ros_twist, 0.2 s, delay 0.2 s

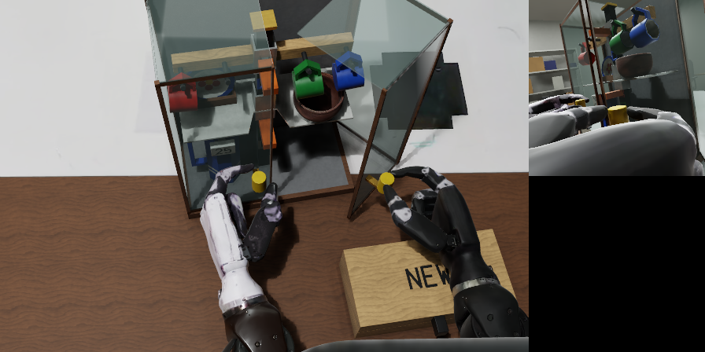R 468 -100 142, 48 81 33, 88 -45 -17, 18, tips -25 92 163, -28 138 170, -36 102 114, -47 103 106, -63 105 95. L 473 61 134, 78 -62 13, 56 77 30, 28, tips 13 107 154, 13 160 153, 27 113 100, 43 111 100, 65 111 101. Camera 97 54 858, 46 0 -89, 1 -100 0

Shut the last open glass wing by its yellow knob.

right_twist: {linear: {x: 0.002, y: 0.146, z: 0.000}, angular: {x: 0.03, y: -0.06, z: -0.16}}
right_gripper: {position: 0.009}
right_thumb: {thumb_x: 0.000, thumb_y: 0.000, thumb_z: 0.000}
right_index: {index_x: 0.000, index_y: 0.000, index_z: 0.000}
right_middle: {middle_x: 0.000, middle_y: 0.000, middle_z: 0.000}
right_ring: {ring_x: 0.000, ring_y: 0.000, ring_z: 0.000}
right_little: {little_x: 0.000, little_y: 0.000, little_z: 0.000}
left_twist: {linear: {x: -0.044, y: 0.068, z: 0.039}, angular: {x: 0.05, y: -0.14, z: -0.34}}
left_gripper: {position: 0.035}
left_thumb: {thumb_x: 0.000, thumb_y: 0.000, thumb_z: 0.000}
left_index: {index_x: 0.000, index_y: 0.000, index_z: 0.000}
left_middle: {middle_x: 0.000, middle_y: 0.000, middle_z: 0.000}
left_ring: {ring_x: 0.000, ring_y: 0.000, ring_z: 0.000}
left_little: {little_x: 0.000, little_y: 0.000, little_z: 0.000}
